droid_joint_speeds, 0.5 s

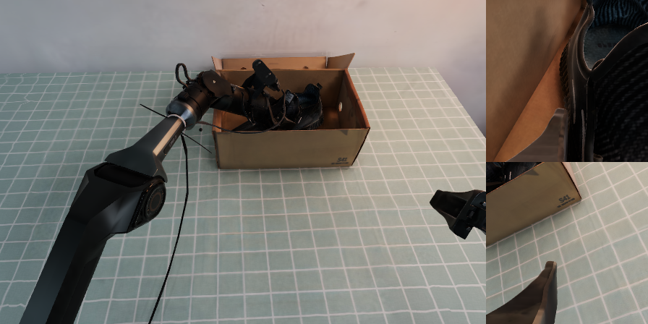R joints 7 31 -30 2 40 30, 206 -267 212, 78 8 -62, -22 -89 -39, 100. L joints -25 154 -145 -49 50 67, 561 -60 68, 32 -74 -58, -92 -40 -1, 81. Camera 20 33 563, 62 0 -78, -1 -100 -1

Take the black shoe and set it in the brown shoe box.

[0.00, 0.00, 0.00, 0.00, 0.00, 0.00, 0.00, 0.00, -0.01, 0.01, 0.00, 0.00, -0.01, 0.00]
